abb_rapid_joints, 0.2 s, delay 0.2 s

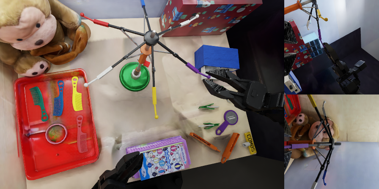R joints -18 -80 57 -114 -57 -31 17, 420 -152 310, 55 83 -8, 83 -55 1, 23. L joints 24 13 0 -65 -46 -89 13, 210 76 180, 60 -71 37, -52 -70 -49, 14. Camera 325 142 731, 16 -19 -97, -15 -97 17
T_ROB_R: MoveAbsJ [-18.0,-80.0,56.9,-113.9,-56.8,-30.5,16.6], vmax, fine, tool0;
T_ROB_R: g_MoveTo 23.2;
T_ROB_L: MoveAbsJ [23.7,13.2,-0.2,-64.5,-45.7,-88.9,12.8], vmax, fine, tool0;
T_ROB_L: g_MoveTo 14.1;

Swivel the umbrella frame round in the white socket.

T_ROB_R: MoveAbsJ [-11.1,-80.9,61.6,-131.0,-42.0,-26.8,-12.3], vmax, fine, tool0;
T_ROB_R: g_MoveTo 24.4;
T_ROB_L: MoveAbsJ [36.1,16.8,11.8,-94.8,-103.3,-68.2,56.4], vmax, fine, tool0;
T_ROB_L: g_MoveTo 13.3;
